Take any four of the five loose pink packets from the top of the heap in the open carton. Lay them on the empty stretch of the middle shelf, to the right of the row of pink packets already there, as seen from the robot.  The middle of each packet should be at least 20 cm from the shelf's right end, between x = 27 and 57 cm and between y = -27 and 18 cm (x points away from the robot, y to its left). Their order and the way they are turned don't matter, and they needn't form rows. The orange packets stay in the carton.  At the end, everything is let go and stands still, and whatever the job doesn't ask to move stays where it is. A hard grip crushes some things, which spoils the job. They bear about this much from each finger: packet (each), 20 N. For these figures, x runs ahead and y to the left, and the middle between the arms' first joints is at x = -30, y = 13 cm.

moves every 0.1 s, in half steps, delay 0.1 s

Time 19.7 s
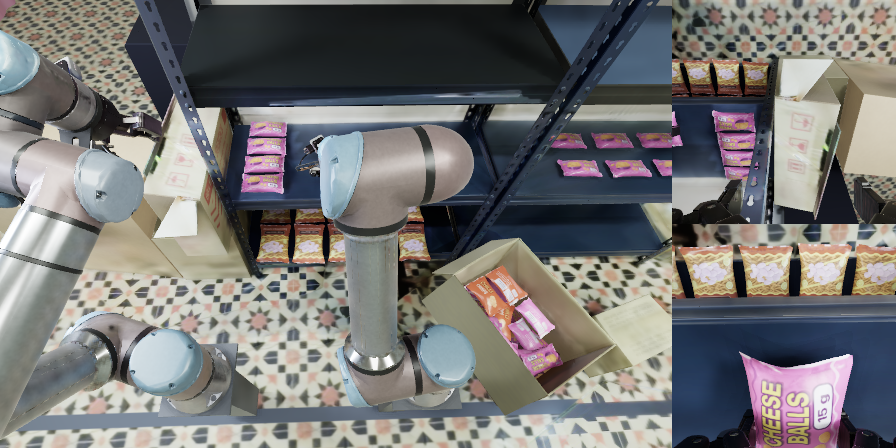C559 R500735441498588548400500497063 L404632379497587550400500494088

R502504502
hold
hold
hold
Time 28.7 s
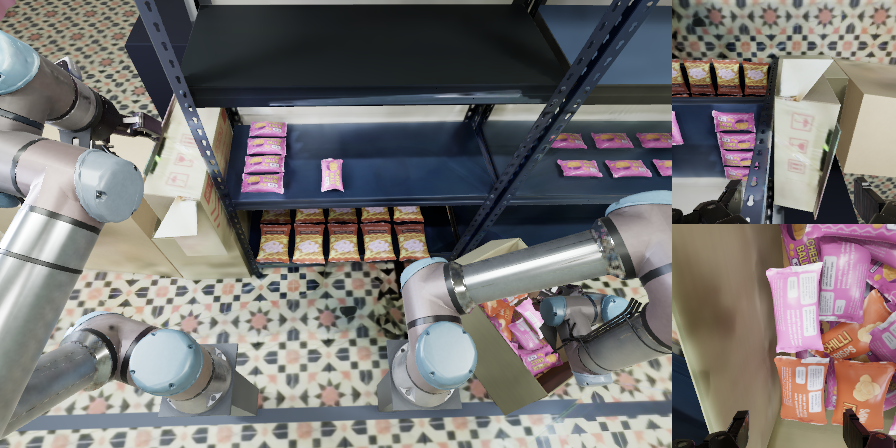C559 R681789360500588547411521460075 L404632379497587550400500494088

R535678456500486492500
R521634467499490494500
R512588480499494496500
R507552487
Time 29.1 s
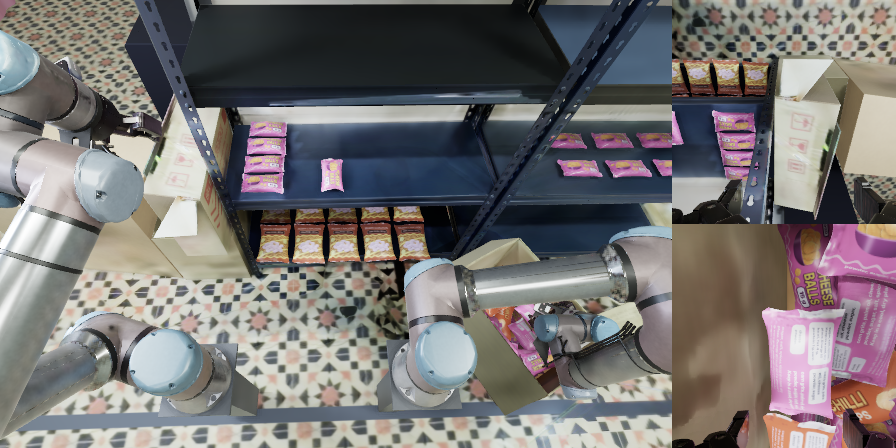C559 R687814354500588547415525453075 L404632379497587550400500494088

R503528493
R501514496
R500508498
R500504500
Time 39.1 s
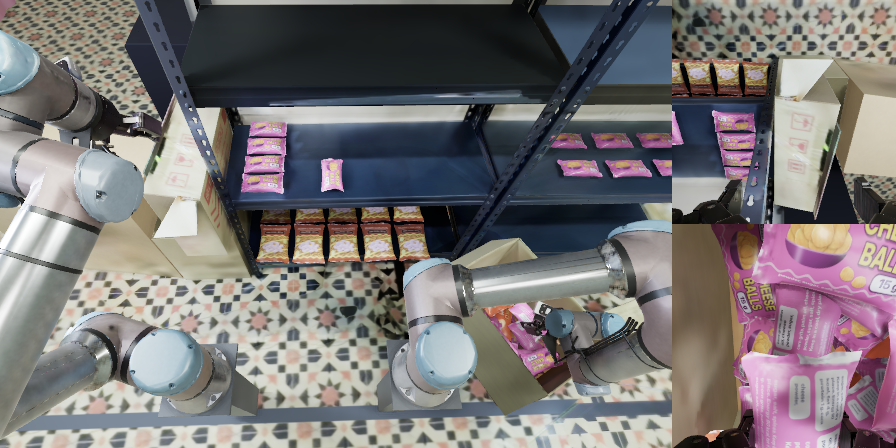C559 R678816348479591535415500448063 L404632379497587550400500494088

R466392583496510497500
R441350615494512497500
R411314642495516495500
R422346617494514497500
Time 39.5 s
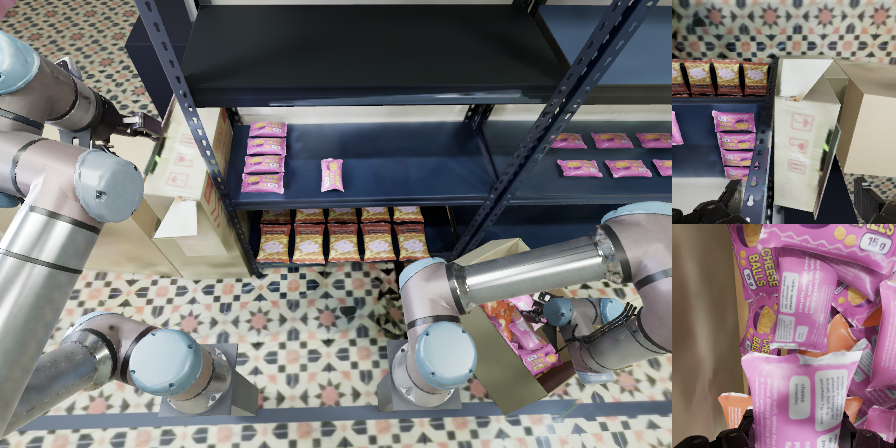C559 R674805357480592534413500451063 L404632379497587550400500494088

R391328630496516497500
R358312635496518497500
R379348609498514498500
R341328616501518496500
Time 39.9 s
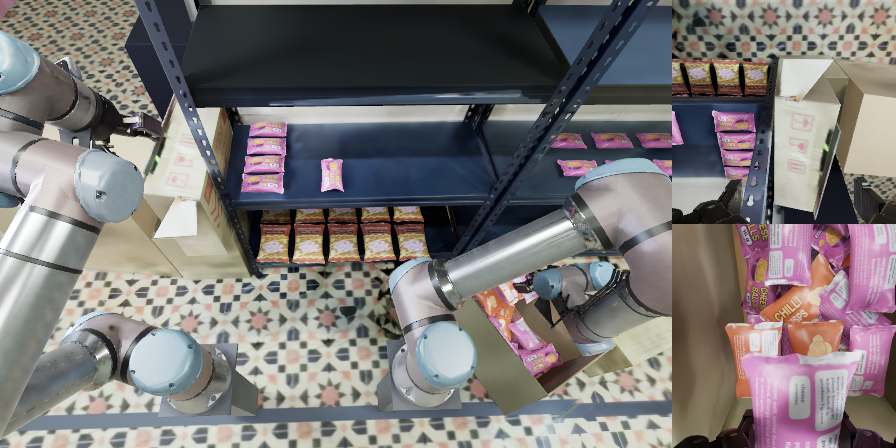C559 R662784373484593533410500457063 L404632379497587550400500494088

R305318613503520496500
R336354588502516498500
R300344584504518499500
R273344570506518501500
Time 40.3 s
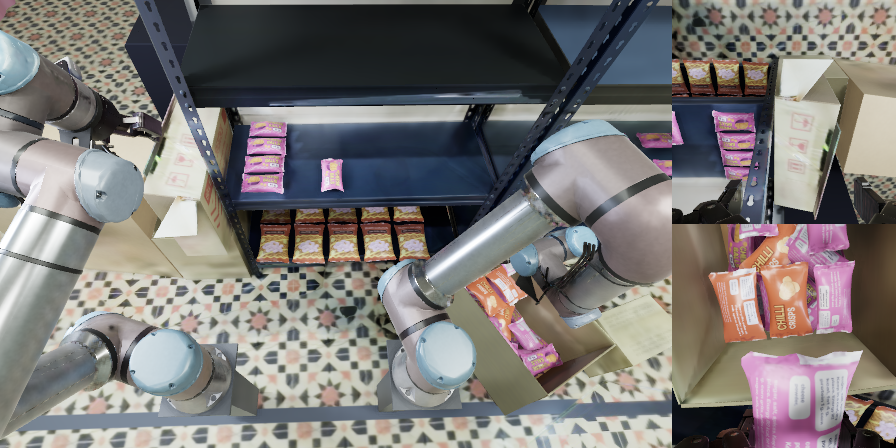C559 R642763386488593535407501463063 L404632379497587550400500494088

R313378551506516501500
R289376538508516502500
R276382522509518504500
R320410512507514503500
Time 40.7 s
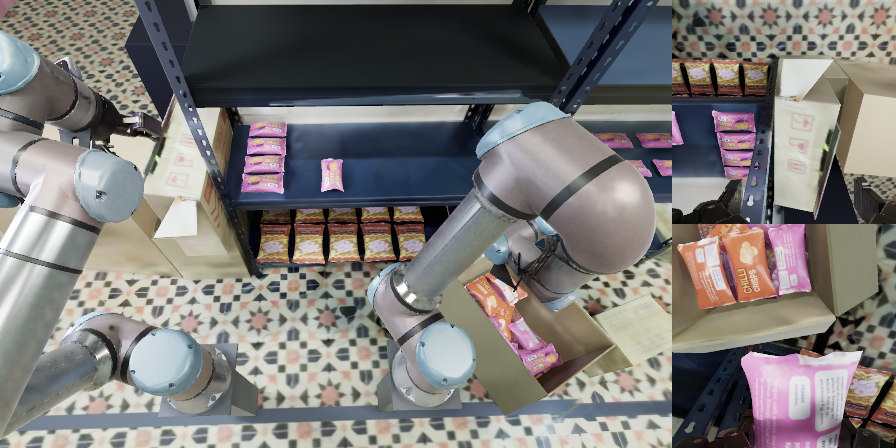C559 R617747393490592538405502470063 L404632379497587550400500494088

R311414500509514504500
R315426489509512506500
R318434481509512506500
R337444477509510506500
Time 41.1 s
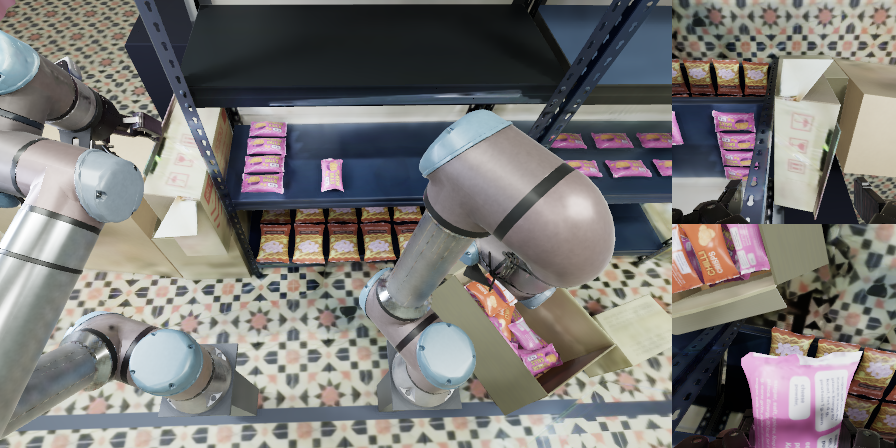C559 R594735394491590542403502476063 L404632379497587550400500494088

R374460478507508505500
R418476482504506503500
R453486489
R477494493
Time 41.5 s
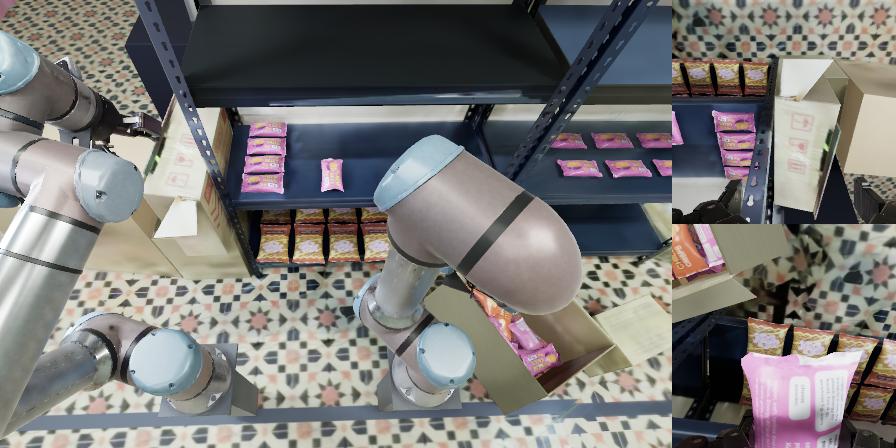C559 R578730392491589545402500480063 L404632379497587550400500494088

R489498496
R494500497
hold
hold
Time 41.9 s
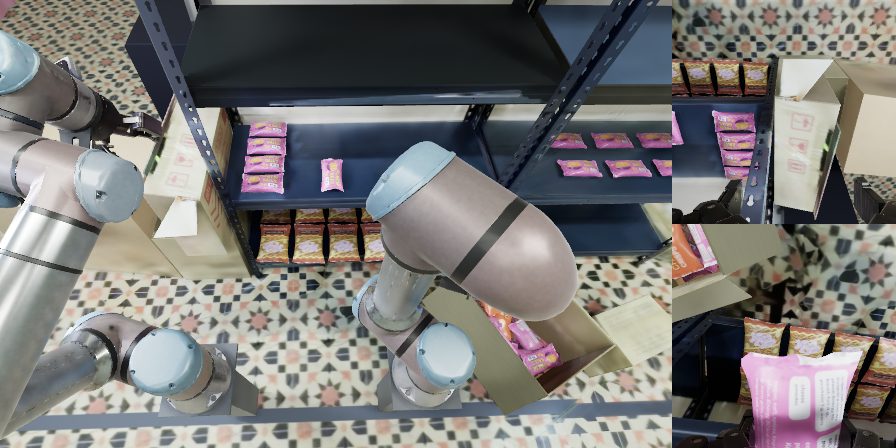C559 R576729391491589545402500480063 L404632379497587550400500494088

R499500506
R493498525498502500500
R483496554496504499500
R468492590494506499500
R445490626494510499500
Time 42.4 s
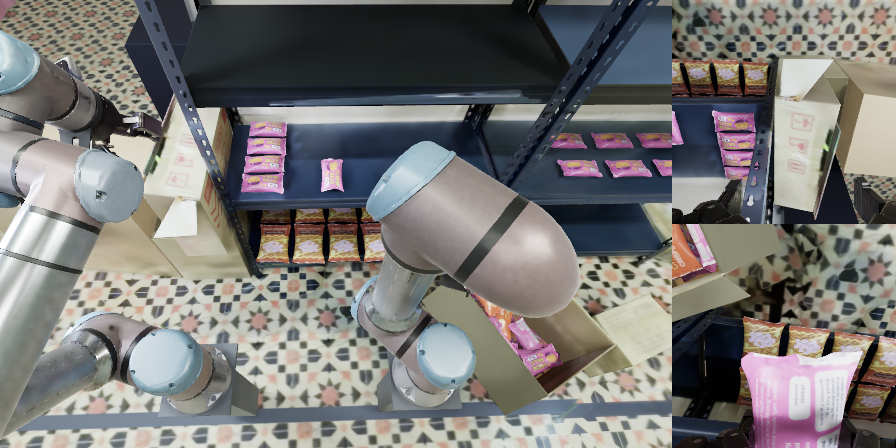C559 R574729394492589544402500481063 L404632379497587550400500494088

R415490657494512497500
R379492680498516498500
R342496693502518498500
R367498651502514498500
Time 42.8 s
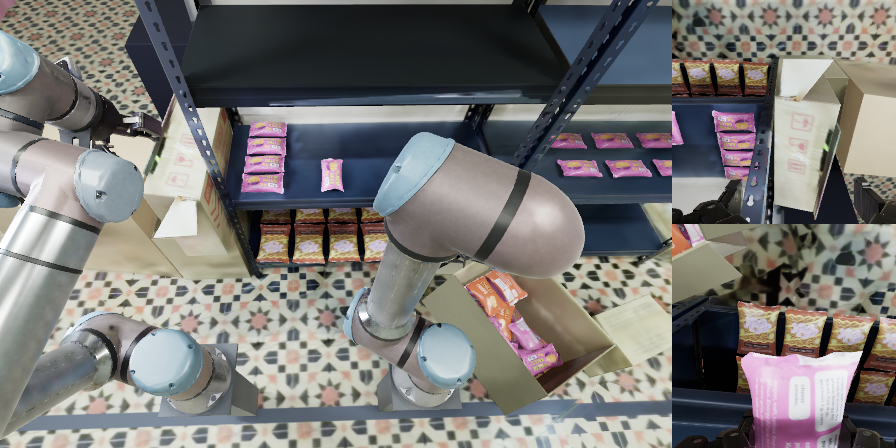C559 R566728411495590542401501486063 L404632379497587550400500494088

R343500647506514499500
R327502634508514502500
R312504627510514502500
R318506609511512504500
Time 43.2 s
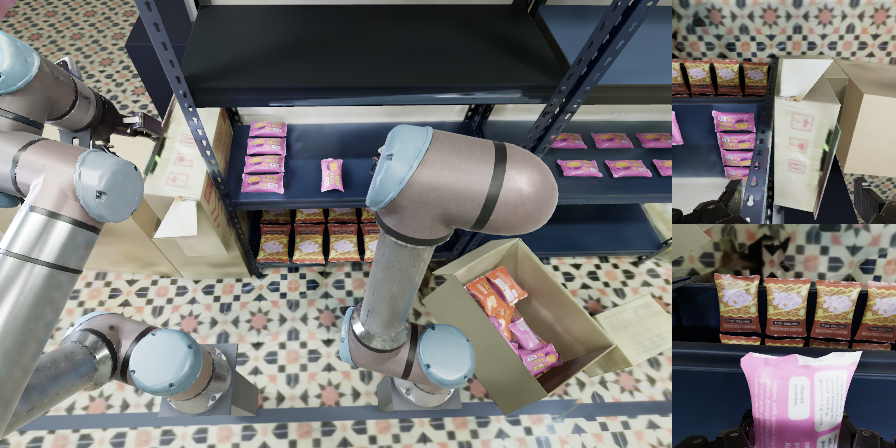C559 R547728429498590544400501492063 L404632379497587550400500494088

R349506583509510504500
R396504553506506503500
R437504531
R468502516
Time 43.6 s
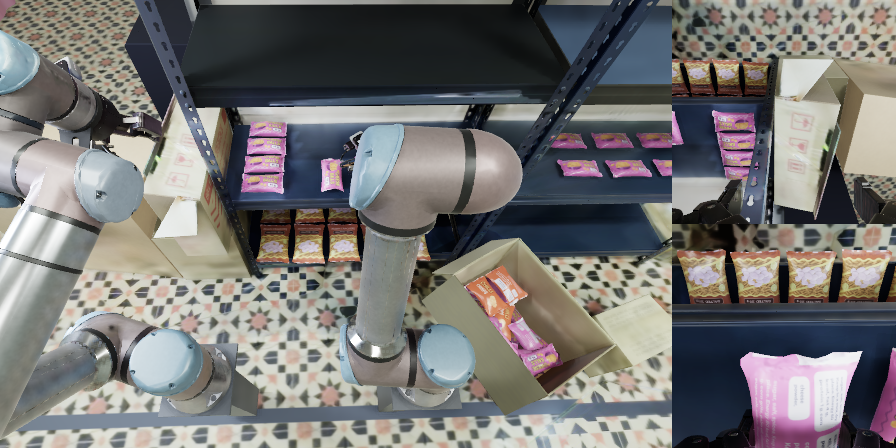C559 R528728440499588548400500497063 L404632379497587550400500494088

R486502509
R495502505
R497502504
hold
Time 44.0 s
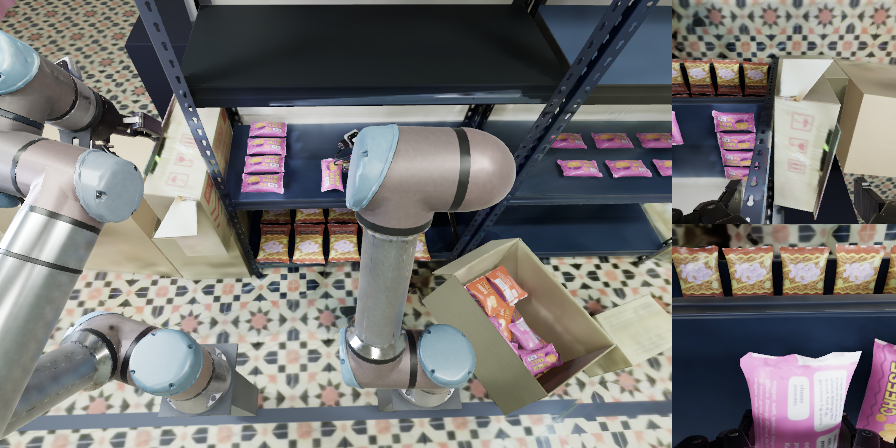C559 R526728441498588548400500497063 L404632379497587550400500494088

hold
R502508502
R502512500
R502516502
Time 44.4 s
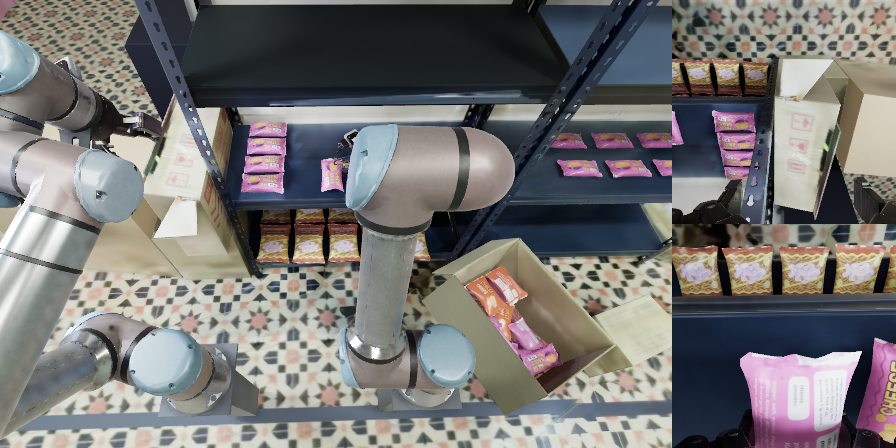C559 R525729441498588548400500497063 L404632379497587550400500494088

R502516502
R502516502
R502514502
R502512502
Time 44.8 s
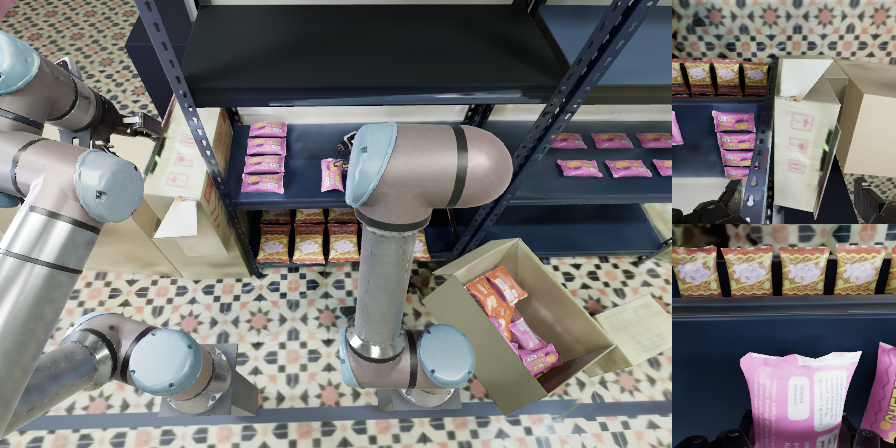C559 R525731442498588548400500497063 L404632379497587550400500494088

R502512502
R502510502
R502510500
R502508500
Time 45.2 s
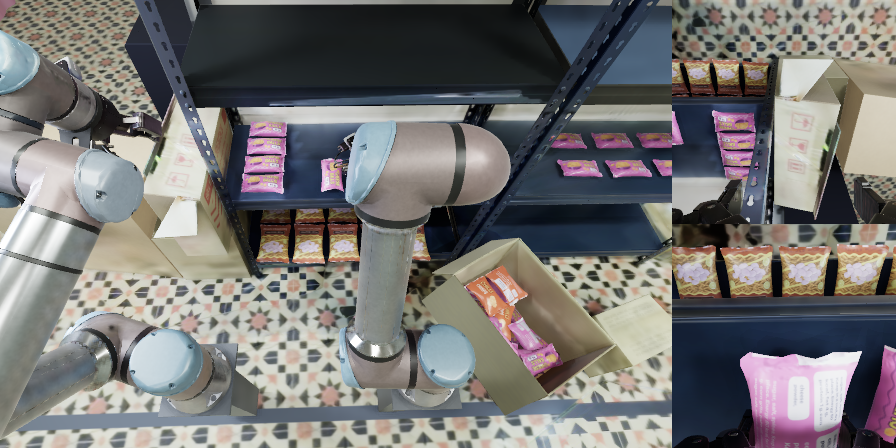C559 R525732442498588548400500497063 L404632379497587550400500494088

R500508500
R500508500
R500508500
R502508500
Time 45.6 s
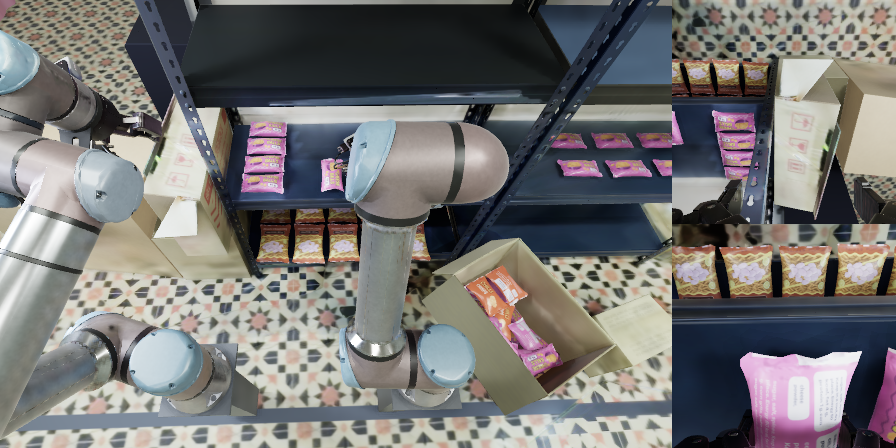C559 R525733442498588548400500497063 L404632379497587550400500494088

R502506500
R502506500
R502506500
R502506500
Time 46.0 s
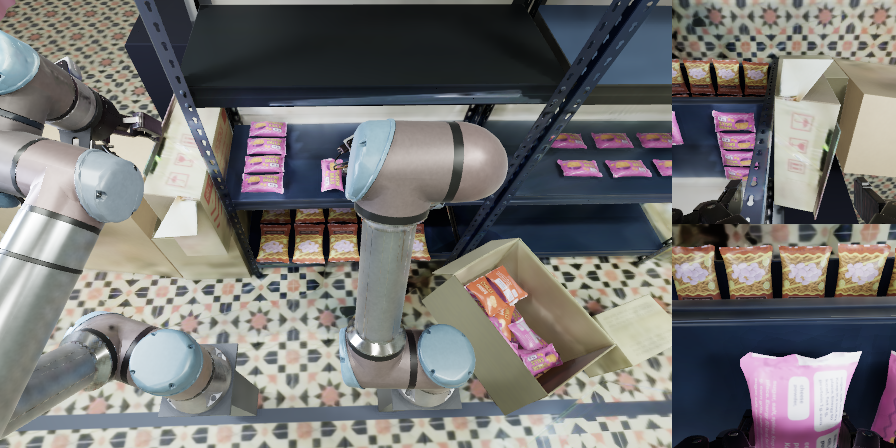C559 R525734442498588548400500497063 L404632379497587550400500494088

R502508502
R502506502
R502504500
R500502500
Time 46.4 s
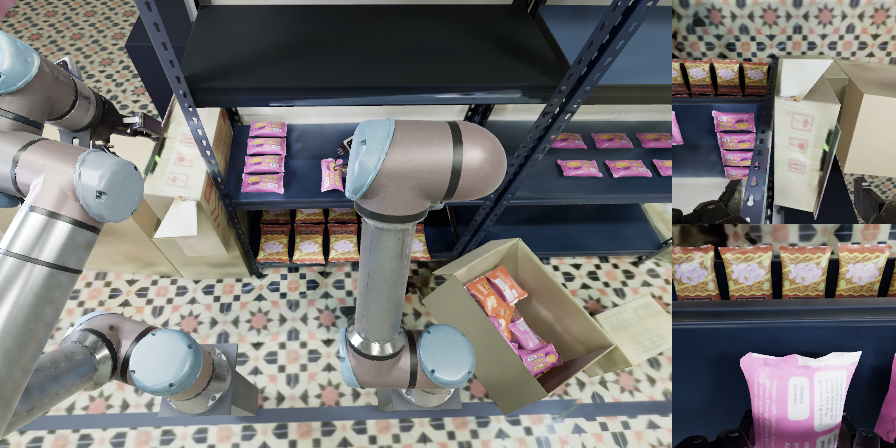C559 R525735442498588548400500497063 L404632379497587550400500494088

R500500500
hold
R500498500502500498513
R500498500502500498513
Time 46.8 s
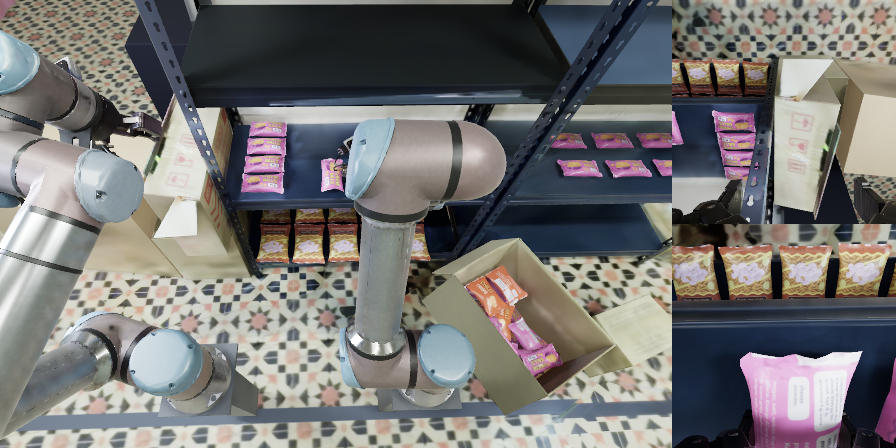C559 R525736442498588548400500497063 L404632379497587550400500494088

R500498500502500500513
R500500498500500500513
R500502498500500500505
hold
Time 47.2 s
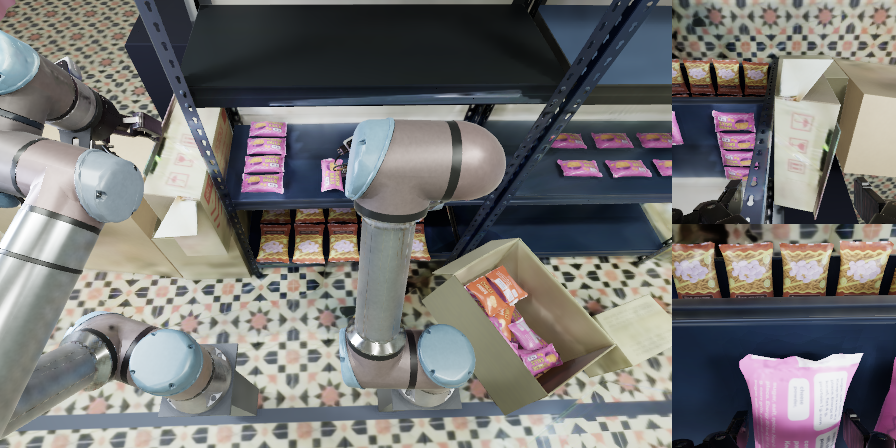C559 R525735443499587549400500497076 L404632379497587550400500494088

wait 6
R501488496
R502478492
R501466486
R501458484
R502454480
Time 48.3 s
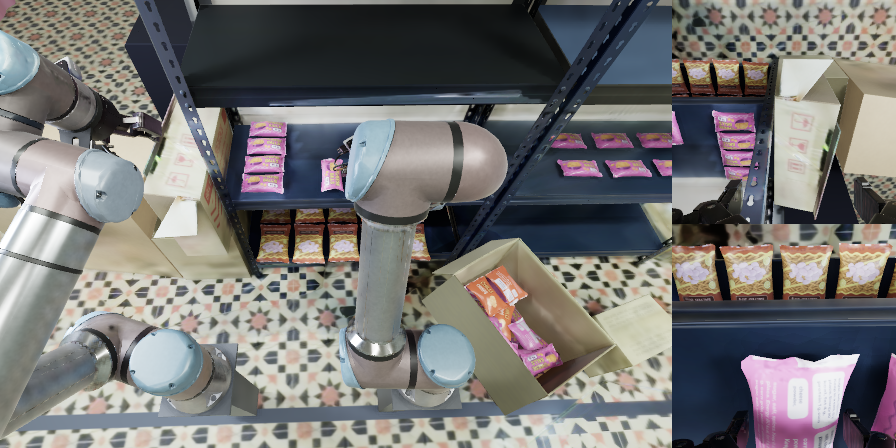C559 R525734442499587548400500497076 L404632379497587550400500494088

R502454480
R502452478
R502452478
R502454480
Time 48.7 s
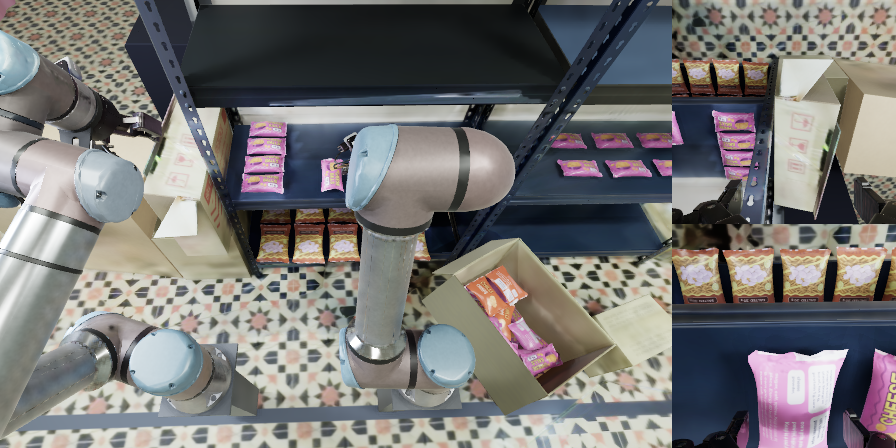C559 R525729439499587548400500497076 L404632379497587550400500494088

R501464484
R500476490
R501484494
R500492498
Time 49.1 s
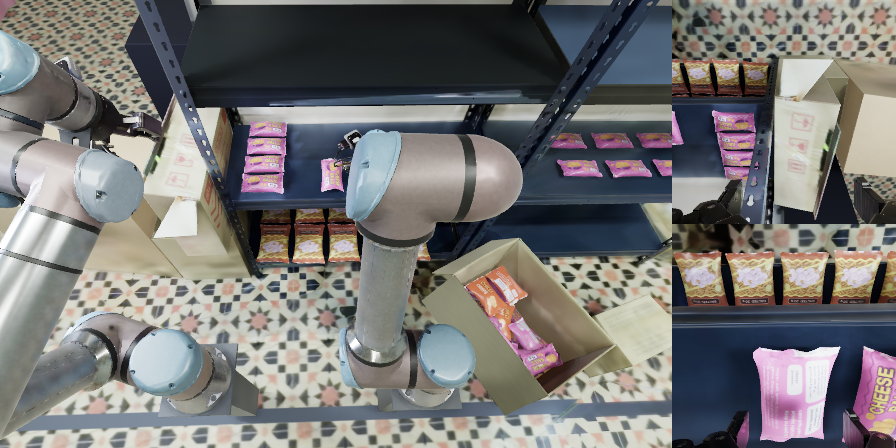C559 R526724437499587548400500497076 L404632379497587550400500494088

R500494498
R500496500
hold
hold
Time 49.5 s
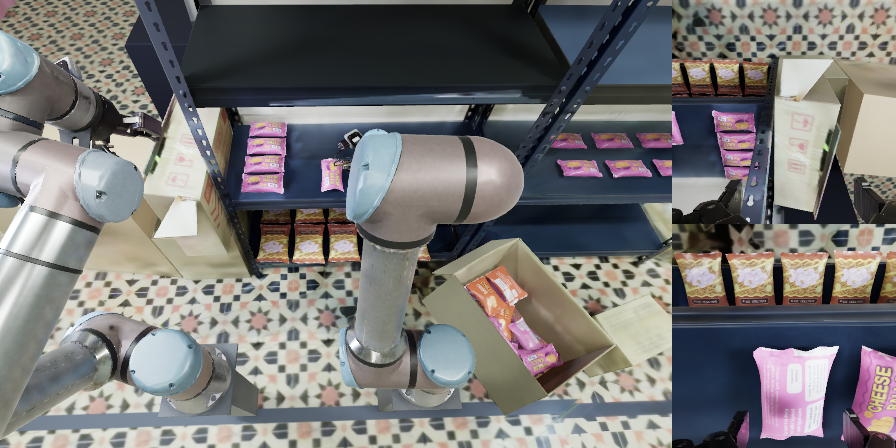C559 R526724437499587548400500497076 L404632379497587550400500494088

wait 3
R511500494498498500500
R539496479496494501500
R576492454491488502500
R612488426487482504500
R636486396486476508500
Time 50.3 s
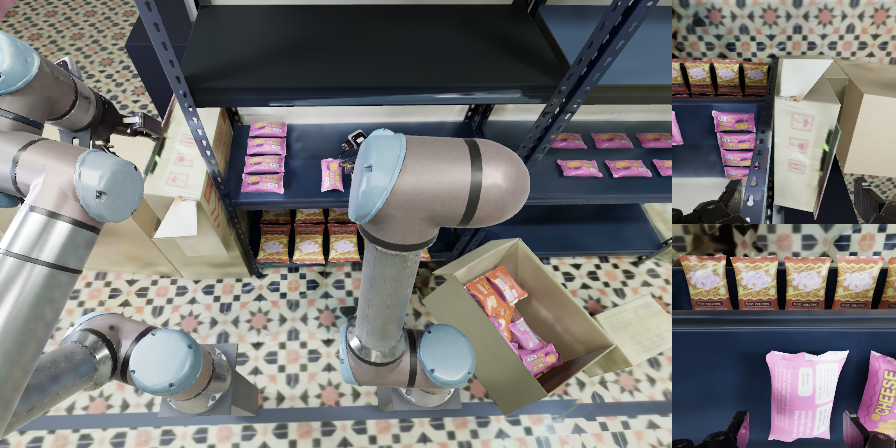C559 R530723435497588547400500495076 L404632379497587550400500494088

R644484375488472510500
R637484364493470513500
R616484366497472514500
R590486381501476515500
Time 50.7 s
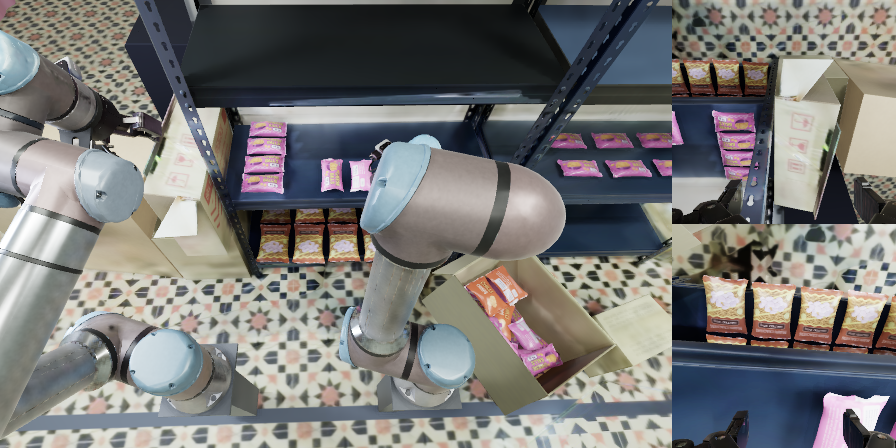C559 R547721421489590541401496484076 L404632379497587550400500494088

R563490408504482513500
R536494440504488509500
R519496465503494505500
R510498482
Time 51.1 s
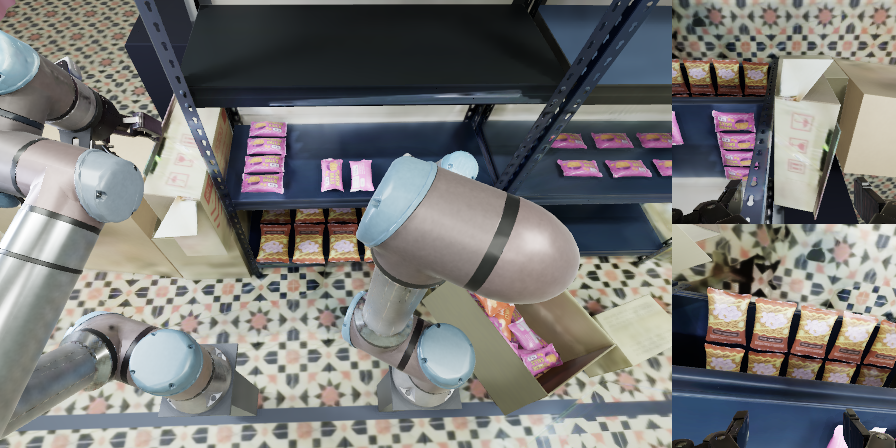C559 R556719409481589541403491476076 L404632379497587550400500494088

R504500491
R501500496
hold
hold
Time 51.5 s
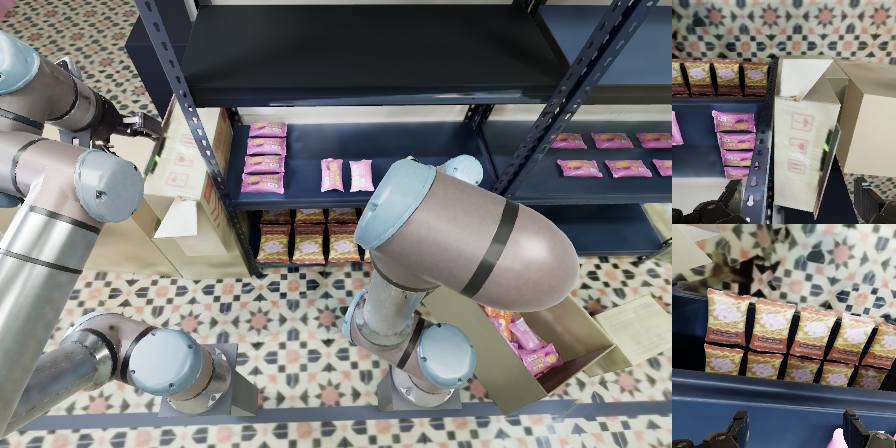C559 R557719407481589541404490475076 L404632379497587550400500494088

R508504502
R529514506498498498500
R564530508494498497500
R606552510491496494500
R651576511489494492500
R691600500485492491500
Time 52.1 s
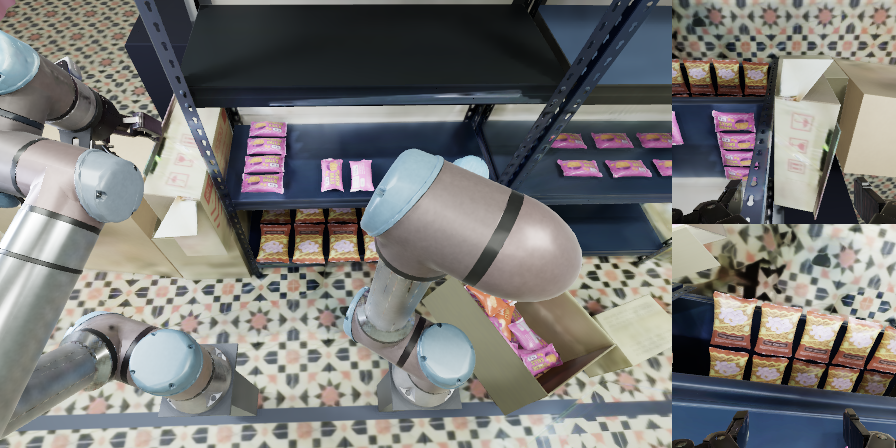C559 R563723408481590540404491474076 L404632379497587550400500494088

R727624485483490491500
R685602483487492493500
R705620464485492495500
R719640441484490497500
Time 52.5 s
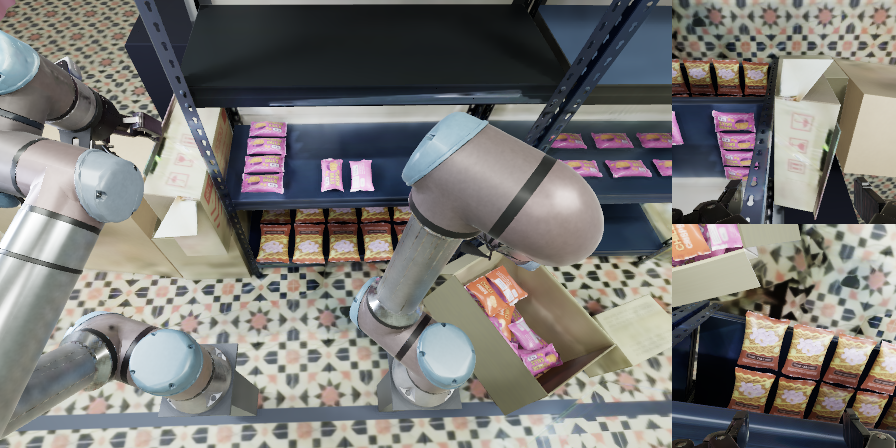C559 R587735407483593534404493472076 L404632379497587550400500494088

R677616447488492498500
R697640420487488502500
R707662389487486504500
R667634406491488504500
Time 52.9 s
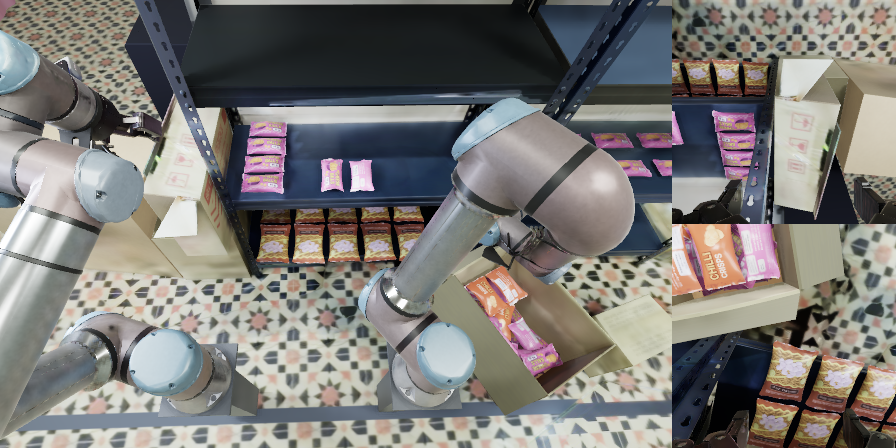C559 R610750400483595528406492468076 L404632379497587550400500494088

R675656375491486506500
R671674346492486511500
R633642371494488509500
R630662346496488511500
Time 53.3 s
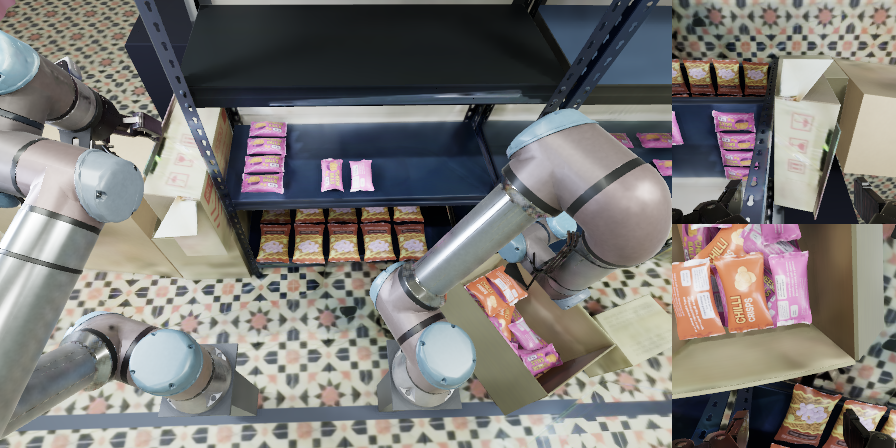C559 R632769386479595523408488463076 L404632379497587550400500494088

R615674327499486514500
R587640358500488512500
R576652341504488513500
R560656336506488513500
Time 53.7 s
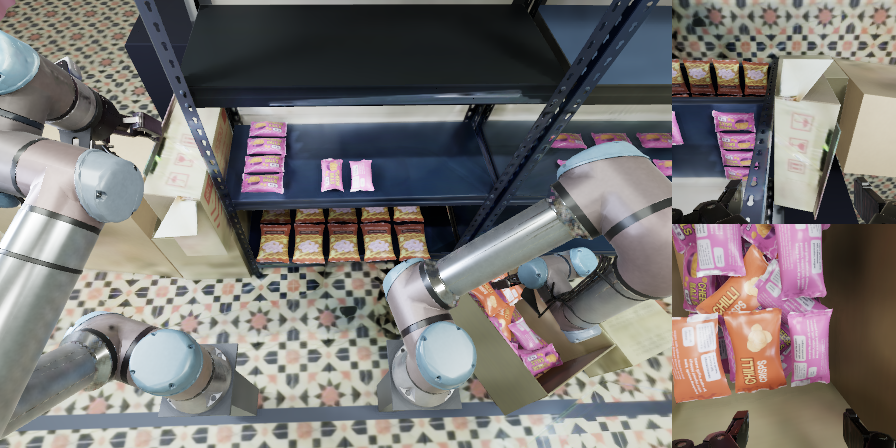C559 R646788367473594521411483459076 L404632379497587550400500494088

R546664328507488516500
R531662331509488514500
R516646346511488514500
R504622374510490512500
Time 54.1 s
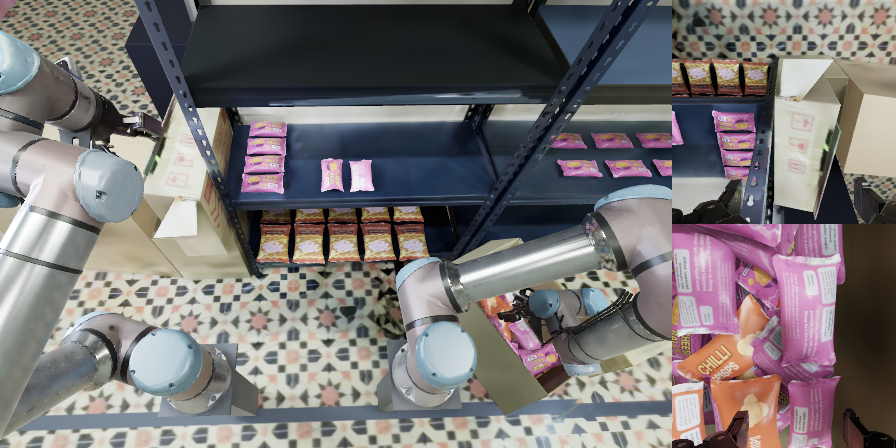C559 R652806348466592522414479454076 L404632379497587550400500494088

R498590408509492508500
R497558442505496505500
R496534467
R499520484
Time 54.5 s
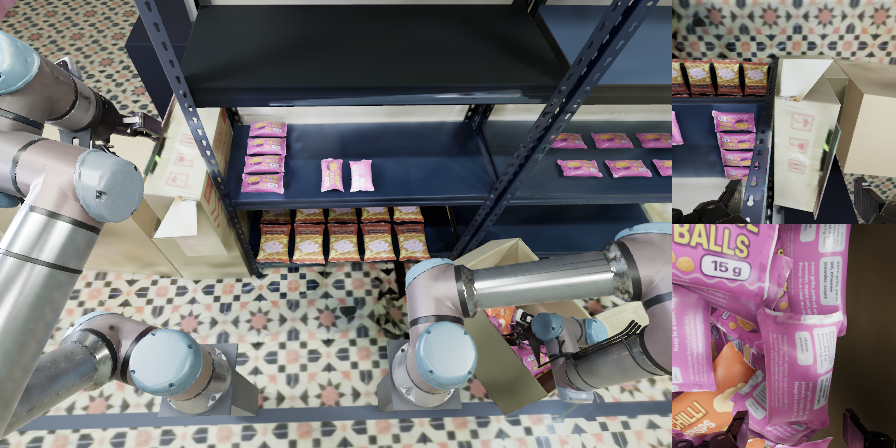C559 R652818335462589524416478450076 L404632379497587550400500494088

R500512492
R501508496
R500504498
R502504498
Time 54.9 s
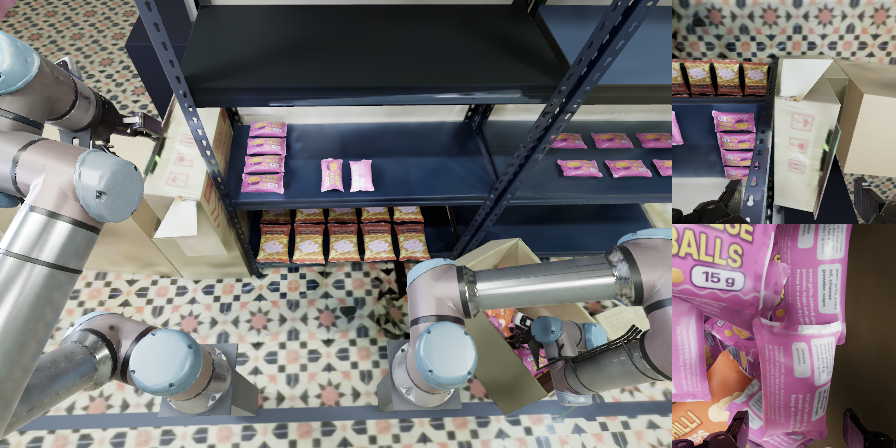C559 R652819334461589524417478450076 L404632379497587550400500494088

hold
hold
hold
hold
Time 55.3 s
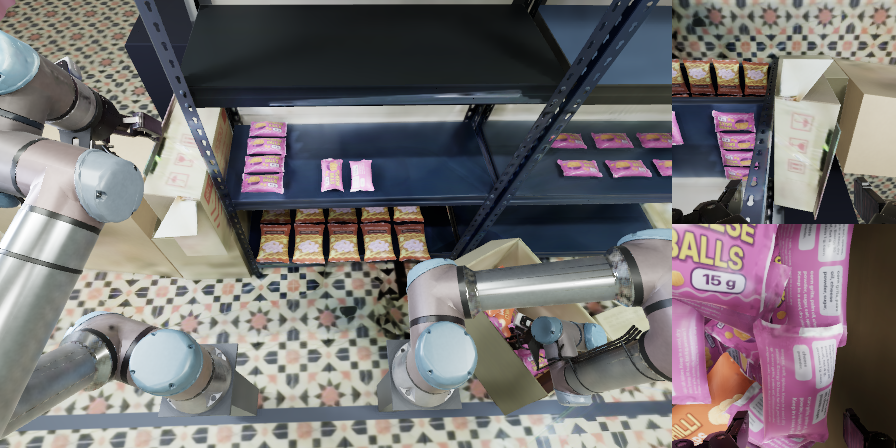C559 R653820334461589524417478450076 L404632379497587550400500494088

hold
R496508499
R493516497
R491520496
R493524495
R493524495
R495526495
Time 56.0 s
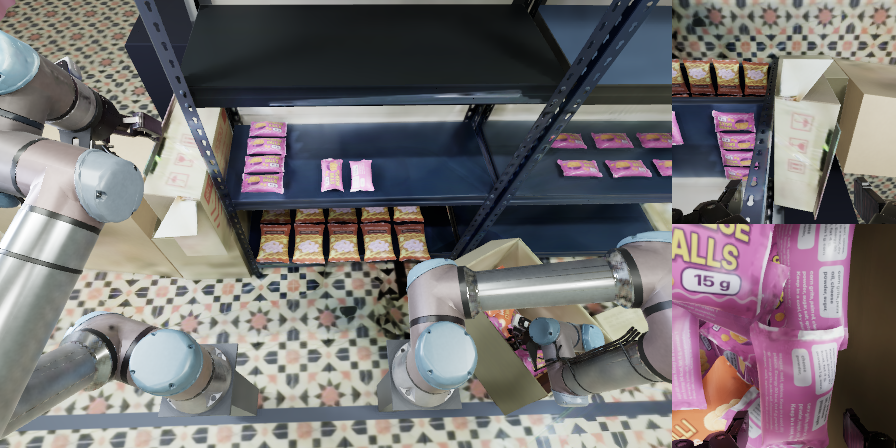C559 R652822333461589524417477450076 L404632379497587550400500494088

R494524497
R496520497
R498518500503502496500
R502516500506502491500
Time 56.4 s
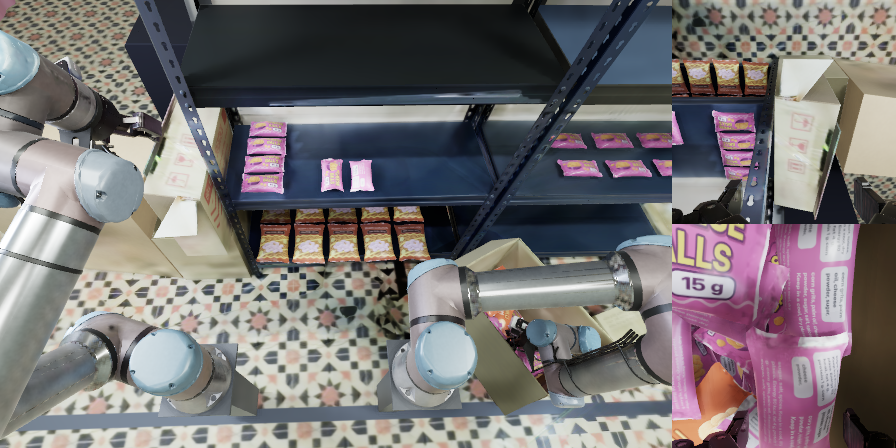C559 R651825333461589524417478450076 L404632379497587550400500494088

R504516503509502487500
R503514505509502487500
R503512505509500487500
R505510505506500489500
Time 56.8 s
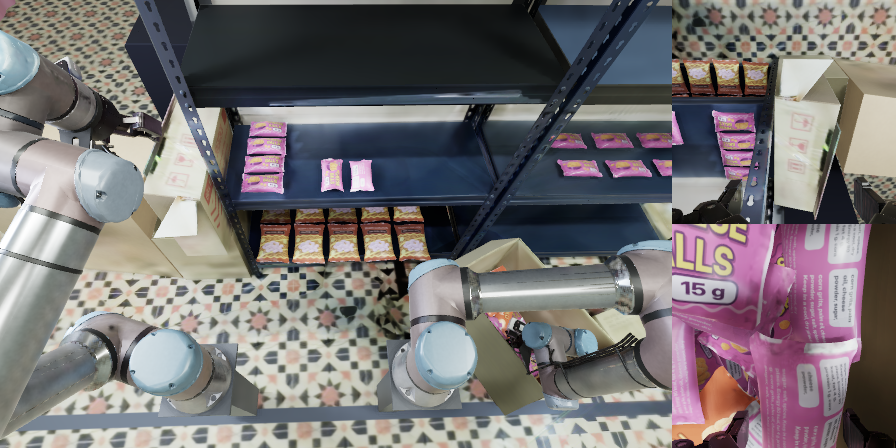C559 R652827333466590527415483450076 L404632379497587550400500494088

R505506505506500491500
R507506505505500493500
R507504505505500495500
R505504505503500494500
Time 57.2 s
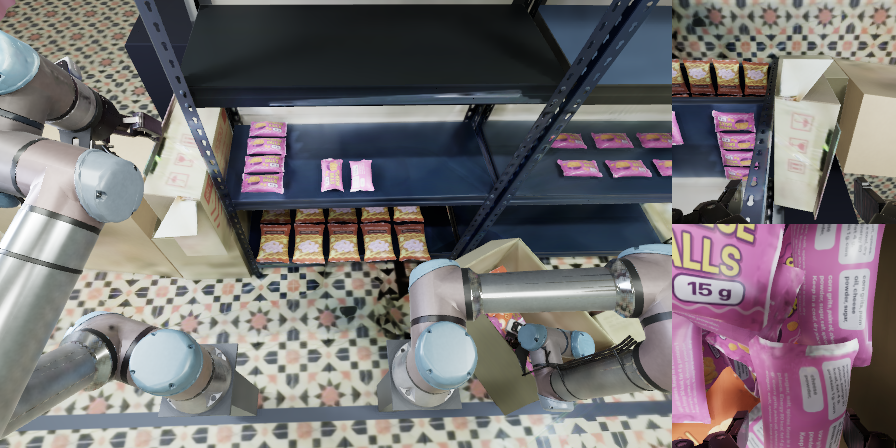C559 R653828333469591529415487449076 L404632379497587550400500494088

R505504505503500494500
R505502505503500494500
R505502505503500494500
R505502505
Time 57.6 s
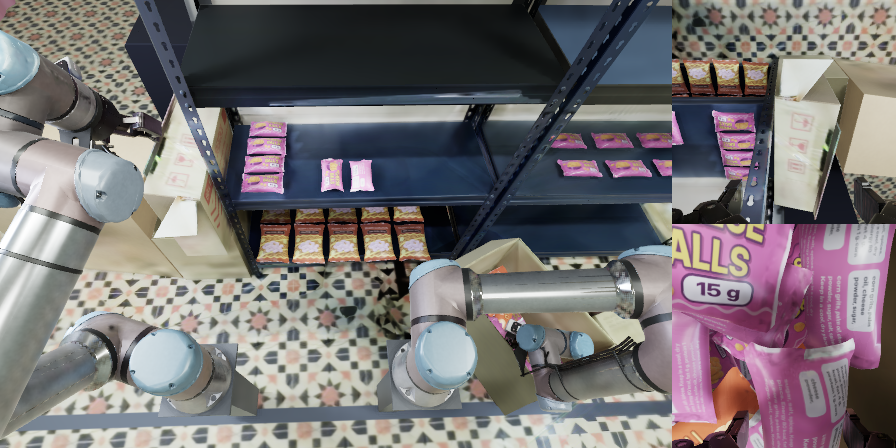C559 R654828334472591530414490449076 L404632379497587550400500494088

R503502505503500494500
hold
R498500502
R494500499
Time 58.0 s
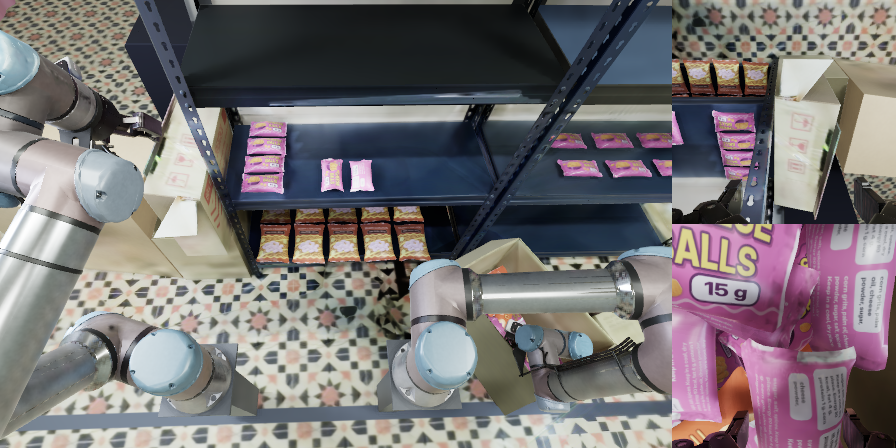C559 R655829334474591531414493449076 L404632379497587550400500494088

R492498498
R492498498
R494498499
hold
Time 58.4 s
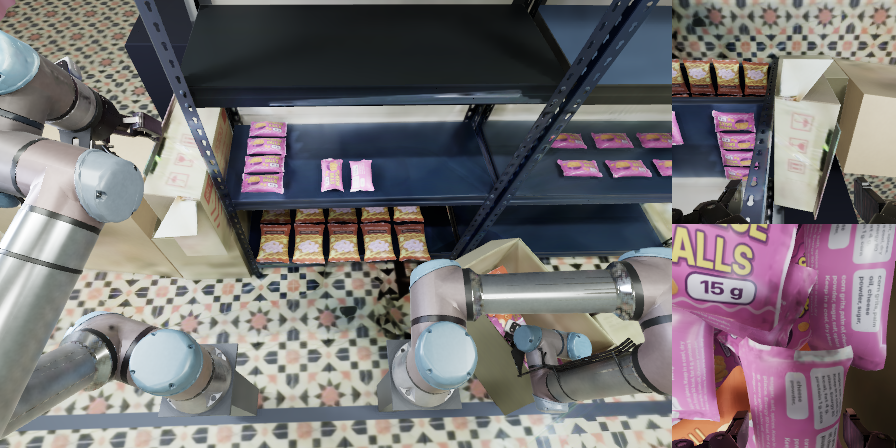C559 R654829334474591531414493449076 L404632379497587550400500494088

hold
hold
hold
R500500500500500502487
R500500500500500502487
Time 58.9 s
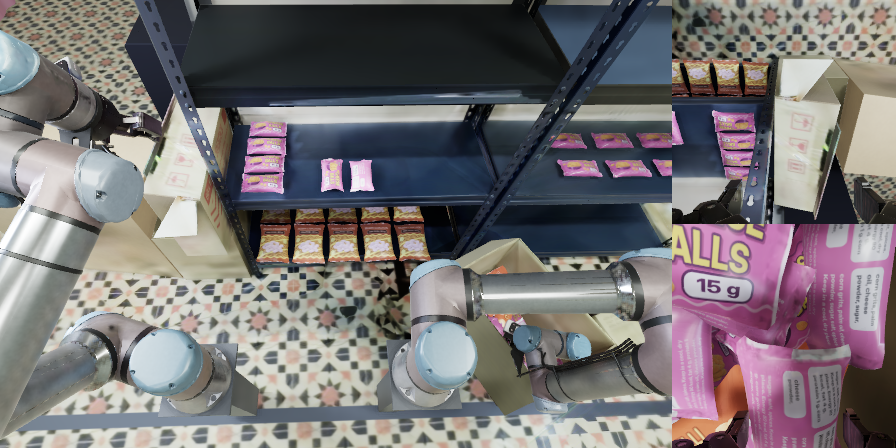C559 R653828334474591532414493449076 L404632379497587550400500494088

R500500500500500500487
hold
R504500499500500500495
R504500499
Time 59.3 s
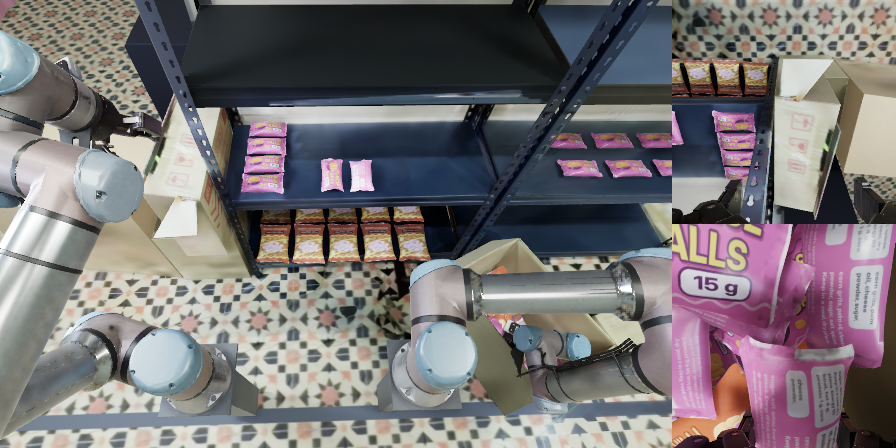C559 R653828334473591532414493449063 L404632379497587550400500494088

R504500501
hold
hold
hold
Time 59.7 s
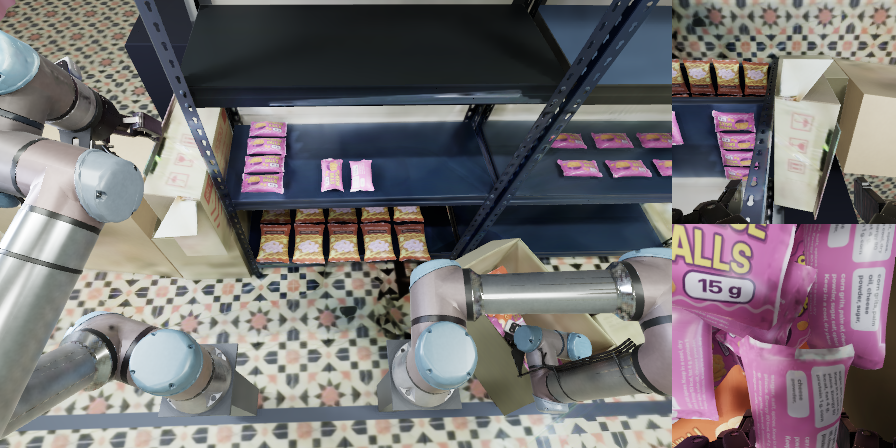C559 R653828334473591532414493449063 L404632379497587550400500494088

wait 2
R502488502
R504476503
R504476503
R503470505
R507466507
